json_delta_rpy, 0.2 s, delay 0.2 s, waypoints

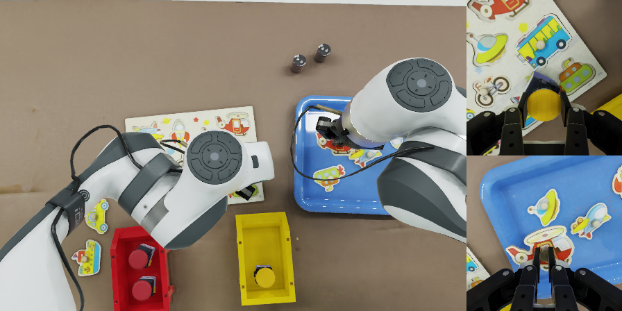R 561 -233 105, 0 0 -100, -31 -95 1, 12. L 485 6 67, 0 -1 -100, -56 -83 1, 40. Camera 423 -11 867, 14 0 -99, 0 -100 1

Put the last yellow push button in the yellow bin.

{"right": {"position": {"x": -0.1, "y": 0.9, "z": 0.3}, "rotation": {"roll": -0.6, "pitch": -0.1, "yaw": -0.2}, "grip": 0.00}, "left": {"position": {"x": -2.3, "y": 1.4, "z": 24.3}, "rotation": {"roll": 0.3, "pitch": -0.2, "yaw": 0.4}, "grip": 0.01}}
